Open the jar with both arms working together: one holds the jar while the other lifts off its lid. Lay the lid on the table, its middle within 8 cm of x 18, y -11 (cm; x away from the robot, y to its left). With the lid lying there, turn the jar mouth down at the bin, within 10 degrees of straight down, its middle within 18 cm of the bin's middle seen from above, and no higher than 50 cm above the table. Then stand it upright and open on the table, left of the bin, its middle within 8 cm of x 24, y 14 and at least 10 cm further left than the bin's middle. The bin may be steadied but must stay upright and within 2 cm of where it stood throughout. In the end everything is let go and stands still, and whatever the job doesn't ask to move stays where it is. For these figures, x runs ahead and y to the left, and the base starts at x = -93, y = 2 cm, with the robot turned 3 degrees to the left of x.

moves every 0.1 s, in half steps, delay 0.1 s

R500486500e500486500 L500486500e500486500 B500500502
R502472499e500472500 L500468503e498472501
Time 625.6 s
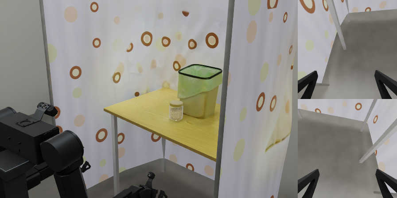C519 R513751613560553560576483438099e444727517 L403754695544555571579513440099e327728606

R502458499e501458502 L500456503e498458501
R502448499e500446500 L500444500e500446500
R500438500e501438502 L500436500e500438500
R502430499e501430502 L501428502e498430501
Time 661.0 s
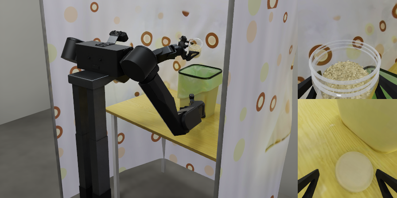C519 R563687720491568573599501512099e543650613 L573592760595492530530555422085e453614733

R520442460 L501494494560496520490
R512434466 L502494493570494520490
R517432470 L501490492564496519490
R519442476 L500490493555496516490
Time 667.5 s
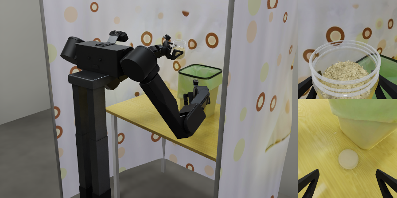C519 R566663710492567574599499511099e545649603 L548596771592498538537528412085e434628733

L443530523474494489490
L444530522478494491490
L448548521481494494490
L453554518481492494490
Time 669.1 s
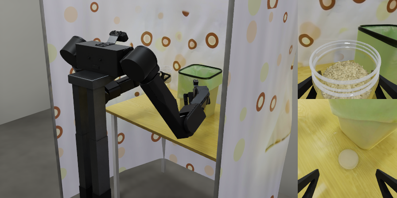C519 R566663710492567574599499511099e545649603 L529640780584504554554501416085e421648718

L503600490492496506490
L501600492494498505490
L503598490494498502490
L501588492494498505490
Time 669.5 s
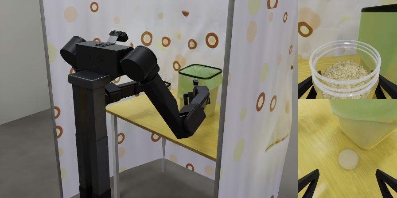C519 R566663710492567574599499511099e545649603 L529654781582505557557501418085e422650716

L502590489494500505490
L502584489
L501586492494500505490
L500574490494500505490
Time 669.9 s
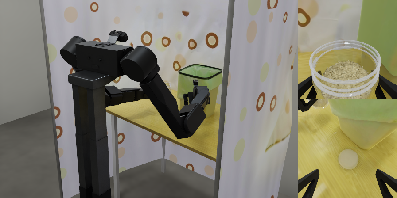C519 R566663710492567574599499511099e545649603 L529668780582507557557500418085e423650715

L502560489
L504544492
L505536494
L508524494
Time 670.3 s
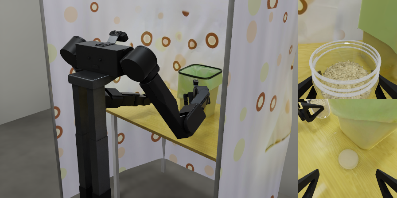C519 R566663710492567574599499511099e545649603 L528679780582509557557500418085e425650714

L508518494
L508512494
L508512494
L508512494
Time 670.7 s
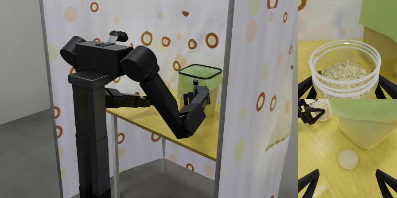C519 R566663710492567574599499511099e545649603 L528682780581509557558500418085e426650714

L508516494
L507516492
L508510494
L508504494
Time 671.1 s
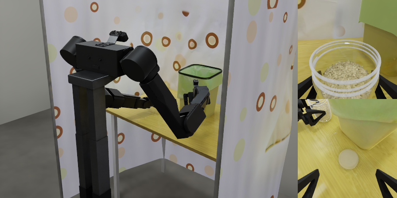C519 R566663710492567574599499511099e545649603 L528684780581509557558500418085e427649714

L507506492
L506506491
L506504491
L505504494
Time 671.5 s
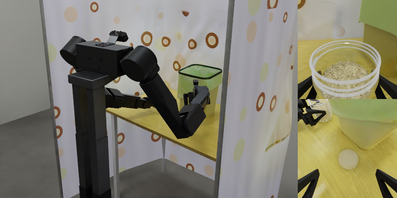C519 R566663710492567574599499511099e545649603 L528684780582509557557500418085e428649715

L502504496
L499506498
L499504498
L499504498
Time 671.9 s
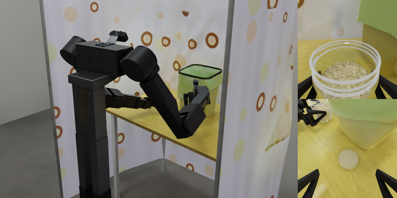C519 R566663710492567574599499511099e545649603 L529684779582509557557500418085e428649714

L499504498
L499504498
L499504498
L499504498
L499504498
L499502498
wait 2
L498498501500500500516
L498498501500500500516
L498498501500500500515
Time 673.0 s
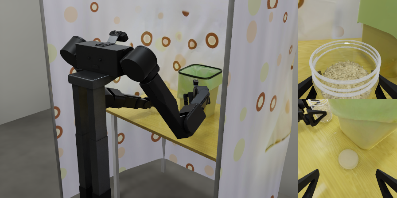C519 R566663710492567574599499511099e545649603 L529684779582509557557500418091e428649715

L500492500
L500492500
L501490502
L500492503
L492492506
L483494508
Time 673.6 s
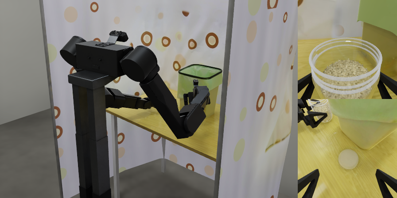C519 R566663710492567574599499511099e545649603 L529684779582510557557500418100e428649714

L471490505
L456494501
L440496493
L438490484
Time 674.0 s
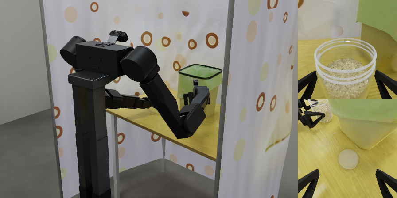C519 R566663710492567574599499511099e545649603 L526684777583510556556500417100e424651713

L439470473
L439456469
L453456481504498495500
L462434489504498495500
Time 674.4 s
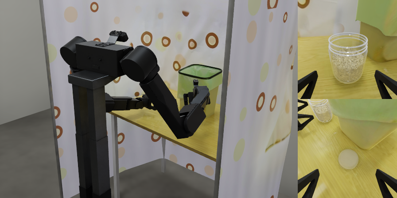C519 R566663710492567574599499511099e545649603 L515682771582511556556500417100e411656707

L467412490
L471396492505500494500
L478408497505500494500
L486434501
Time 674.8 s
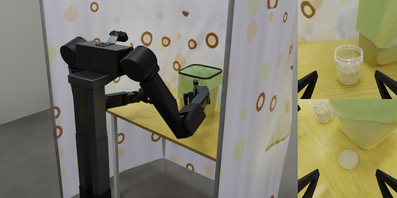C519 R566663710492567574599499511099e545649603 L511669769582511556556499417100e404657705

L487456502
L486482505
L486492505
L486498505
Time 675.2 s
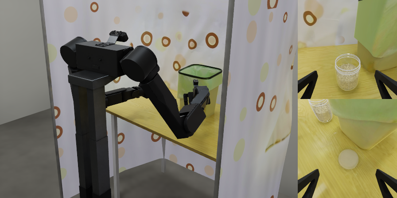C519 R566663710492567574599499511099e545649603 L511662768583508556556500417100e403657705

L486496505
L486496505
L488496507
L489498506
L495498504
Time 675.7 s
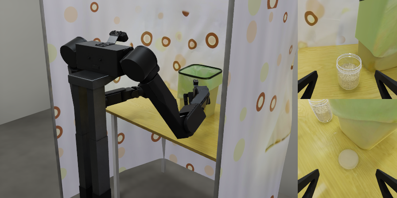C519 R566663710492567574599499511099e545649603 L510662769582508556556500417100e402657705

hold
hold
hold
hold
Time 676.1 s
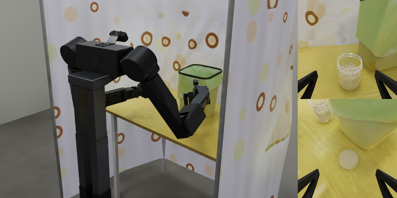C519 R566663710492567574599499511099e545649603 L509662769582509556557500418100e402657705

hold
hold
hold
hold
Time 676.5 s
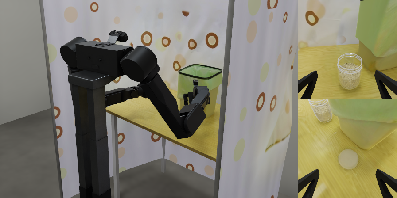C519 R566663710492567574599499511099e545649603 L509662769582509556557500418100e402657705

hold
hold
hold
hold
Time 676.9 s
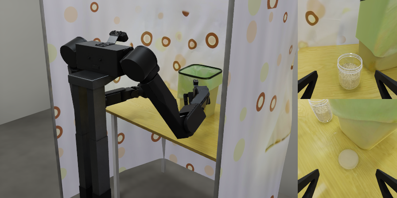C519 R566663710492567574599499511099e545649603 L509662769582509556557500418100e402657705

done
